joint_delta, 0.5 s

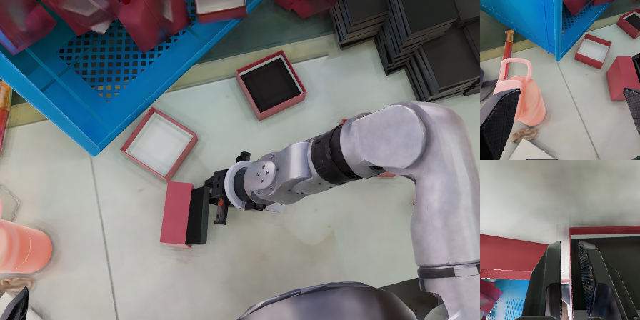R joints -102 -26 128 -3 -75 2 7, 256 52 30, 20 56 -81, -94 35 1, 12. L joints 35 63 101 -37 -58 85 -63, 163 281 265, 76 -30 -58, -35 -94 1, 82. Camera 111 34 714, 26 -6 -96, -23 -97 0

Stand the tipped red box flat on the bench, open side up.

R495482515571486493410501
